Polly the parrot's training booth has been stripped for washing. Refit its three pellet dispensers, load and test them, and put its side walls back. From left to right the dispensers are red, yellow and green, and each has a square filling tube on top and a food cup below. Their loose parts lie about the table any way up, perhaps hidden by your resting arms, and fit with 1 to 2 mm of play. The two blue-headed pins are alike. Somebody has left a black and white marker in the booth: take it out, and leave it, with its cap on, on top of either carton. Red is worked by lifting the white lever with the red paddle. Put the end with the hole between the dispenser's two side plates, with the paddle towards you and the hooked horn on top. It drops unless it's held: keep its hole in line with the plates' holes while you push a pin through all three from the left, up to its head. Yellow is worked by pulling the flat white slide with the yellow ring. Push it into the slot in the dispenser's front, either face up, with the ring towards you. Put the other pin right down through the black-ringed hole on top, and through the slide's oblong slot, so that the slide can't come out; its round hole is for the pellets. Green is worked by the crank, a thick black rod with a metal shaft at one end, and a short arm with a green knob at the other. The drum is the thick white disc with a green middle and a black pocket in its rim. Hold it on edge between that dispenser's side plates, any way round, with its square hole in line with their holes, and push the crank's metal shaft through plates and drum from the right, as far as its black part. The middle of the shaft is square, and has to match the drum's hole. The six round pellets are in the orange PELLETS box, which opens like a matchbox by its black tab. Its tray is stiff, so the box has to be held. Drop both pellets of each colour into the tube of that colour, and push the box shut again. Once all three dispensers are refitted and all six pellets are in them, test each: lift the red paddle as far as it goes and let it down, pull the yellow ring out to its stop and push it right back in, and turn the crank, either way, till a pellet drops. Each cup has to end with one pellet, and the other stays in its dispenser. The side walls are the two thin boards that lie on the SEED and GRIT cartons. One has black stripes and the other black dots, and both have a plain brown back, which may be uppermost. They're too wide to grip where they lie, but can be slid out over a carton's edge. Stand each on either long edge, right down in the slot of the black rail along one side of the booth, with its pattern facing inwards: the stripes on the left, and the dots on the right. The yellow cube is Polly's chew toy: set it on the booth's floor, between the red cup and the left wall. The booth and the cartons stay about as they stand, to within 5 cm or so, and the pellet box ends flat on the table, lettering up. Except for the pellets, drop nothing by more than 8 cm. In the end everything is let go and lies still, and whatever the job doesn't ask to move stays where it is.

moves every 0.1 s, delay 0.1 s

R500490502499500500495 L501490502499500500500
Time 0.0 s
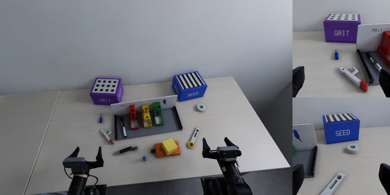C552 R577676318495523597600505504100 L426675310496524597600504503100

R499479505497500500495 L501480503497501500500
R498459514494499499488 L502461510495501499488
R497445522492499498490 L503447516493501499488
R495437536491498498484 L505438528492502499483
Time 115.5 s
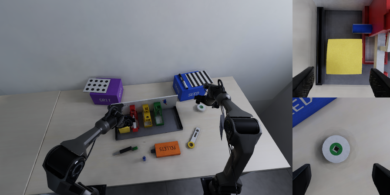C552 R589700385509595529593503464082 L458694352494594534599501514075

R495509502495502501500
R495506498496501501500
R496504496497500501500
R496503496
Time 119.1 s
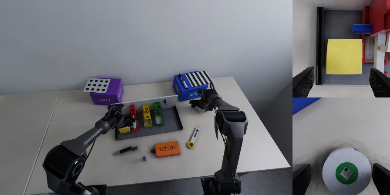C552 R587719390505597524596502471082 L458694352494594534599501514075

R504499503
R504499503
R504499503
R504499503
R504499503
R504499503
R503499502
R501499502
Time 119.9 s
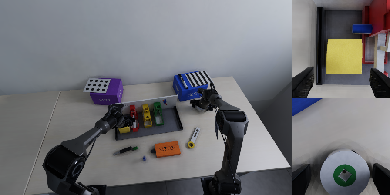C552 R588719390506597525596502471082 L458694352494594534599501514075

hold
hold
R500499501501499500460
R500499501501499500460
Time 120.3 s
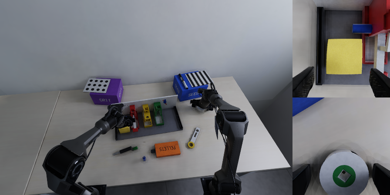C552 R588719390506597525596502471068 L458694352494594534599501514075

R500500501500499500461
R500500500500500500474
R500500499500500500474
R500500499500500500474
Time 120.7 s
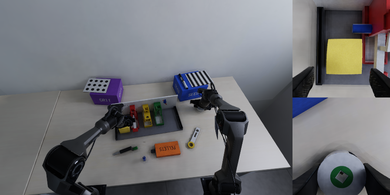C552 R588719391505597525596502472055 L458694352494594534599501514075

R500494499
R500489499
R500481499
R500473499
R500471500
R500474500
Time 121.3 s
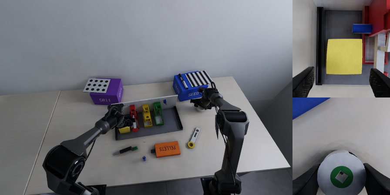C552 R588715390506597525596502472055 L458694352494594534599501514075

R500483499
R500489499
R500491499
R500492500
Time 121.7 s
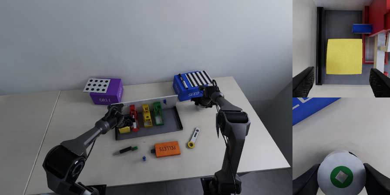C552 R588713390506597524596502472055 L458694352494594534599501514075

R500492500
R500492500
R500492500
R500492500
R500492500
R500492500
R500492500
R500493500
R501495500
R500497500
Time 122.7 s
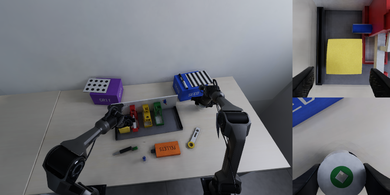C552 R588711390505597525596502472056 L458694352494594534599501514075

hold
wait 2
L507500500500501498500
L514500500501502496500
L529500498502506492500
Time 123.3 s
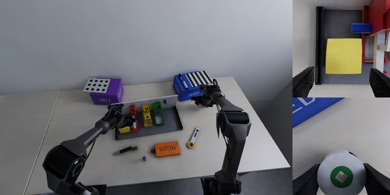C552 R588711390505597525596502472056 L460694351496594534599500514075

L542499498504509488500
R491496496500500503490 L559495496506512482495
R482492492501499506490 L571492494508513477495
R464484482501498512490 L579486491510513474494
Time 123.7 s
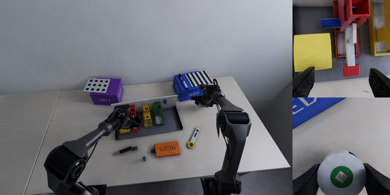C552 R586708390503596526596505471056 L477693350515591538598483502071

R450481474501497516490 L581480489512512472500
R435477469502496520490 L579473488514510471494
R428474467502496522490 L575467488515508471495
R426473466502496523490 L563464490516503473494
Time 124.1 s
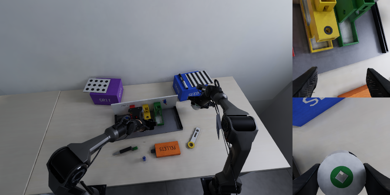C552 R569700380483594528593525474056 L504686346547576545588454485064

R426472466502496523490 L552463492516500476500
R426472465502496524490 L538465494515495479495
R426472465502496524490 L529467495515493480500
R427471465503496523490 L516466495517485480491
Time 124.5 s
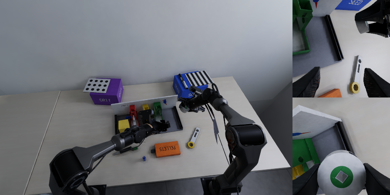C552 R546688369458586529584549478056 L519675343561554558576438477058

R428471466503497523490 L508463494520479481492
R431472468503497522490 L486471494520471490491
R435474470502497521490 L466481495517466497494
R446479475502498518490 L457493496512469504494
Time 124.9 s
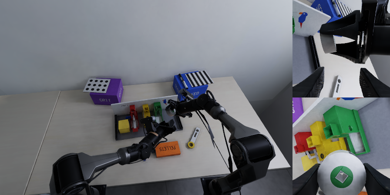C552 R523677357436571529570570483056 L519666338551531580571431482046

R456484479501499515490 L457499495508474507500
R470490486501500510490 L468501496505483507500
R480495490500500506490 L477501497504488505500
R490500495 L487500500503494503500
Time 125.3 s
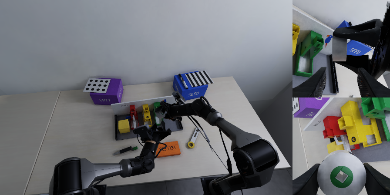C552 R511671352426561529559579485056 L509666336529529591577437495043

R496504497 L493499501502497502500
R498505498 L496499501501498502500
R499506498 L496499501
R499506497 L497499501
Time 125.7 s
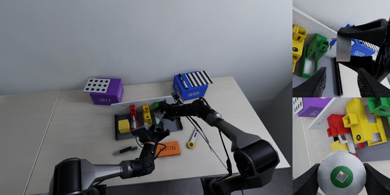C552 R510671352426560530559580485056 L507666335527529592578438496043

R499506497 L498498501
R499506498 L498497502
R499505498 L498497502
R499505498 L498497502
R499505498 L498497502
R499506498 L498497502
R499506498 L498498501
R499505498 L499498501
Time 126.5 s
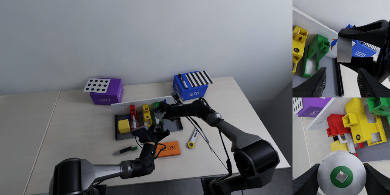C552 R510671351426560530559580485056 L507666336526528592579438497043

R499504498
R499504498
R499504498
R499504498
R499503499
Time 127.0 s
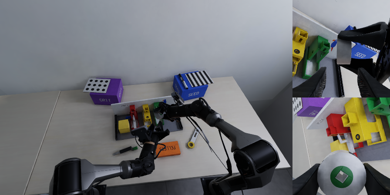C552 R510672351426561529559579485056 L507665336526528592579439496043

R499502500
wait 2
L503502509
L505505517501501500500
L505506514
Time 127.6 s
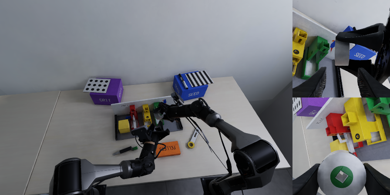C552 R510672351426561529559579485056 L507665337526527593579439496043

L506509515
L507509514
L507508512
L506507511
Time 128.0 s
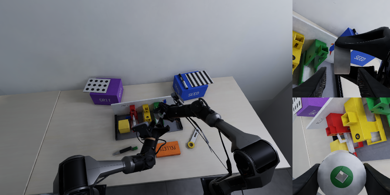C552 R510672351426561529559579485056 L508666342526526593579439495043

L506507510
L506507510
L505508509
L505508509
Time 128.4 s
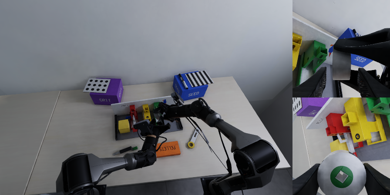C552 R510672351426561529559579485056 L509667345526526593579439495043

L504507507
L504506506499501501500
L504506505
L504506504
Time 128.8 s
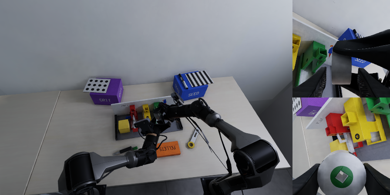C552 R510672351426561529559579485056 L509668347526526593579439495043

L503506503
L502506502
L502505501
L502505501
L502505501
L502505501
L502505501
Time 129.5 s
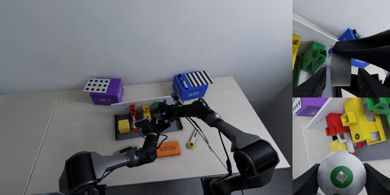C552 R510672351426561529559579485056 L510668347526527593579439495043

L502504501
L501503501
hold
hold
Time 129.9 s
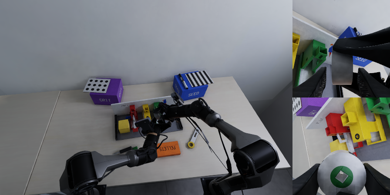C552 R510672351426561529559579485056 L510669347527527592579439495043

hold
L500501500500500500460
L500501500500500499460
L500500500500500499472
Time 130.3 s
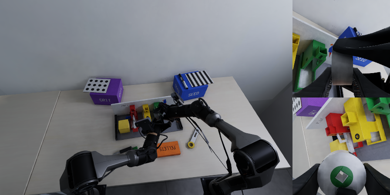C552 R510672351426561529559579485056 L510669348527528592579440495024

L500500499500500499477
L500500499500500500477
L500500499500500500477
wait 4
R500500499500500500517
R500500499500500500518
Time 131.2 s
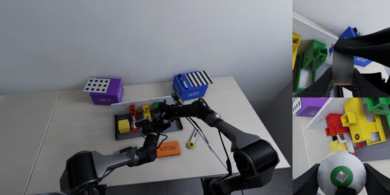C552 R510672351426561529559579485058 L510669348527527592579439495024

R500500500500500500514
hold
hold
hold
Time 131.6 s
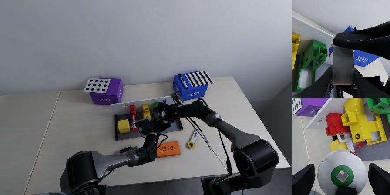C552 R510672351426561529559579485072 L510669348527527592579439495024

hold
R508495497
R514489494
R522482490
R527479487
R525482487
R520487489
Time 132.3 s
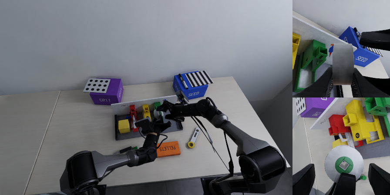C552 R516665349426559530558580485072 L510669348527527592579439495024

R513493493
R507497496
R505499497
R504499498
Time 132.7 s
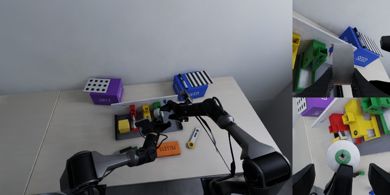C552 R519664347426560530558580485072 L510669348527527592579439495024

R504499498
R504499499
R504499499
R503500499
R502499499
R502499499
R502499499
R502499499
R502499499
R502500499
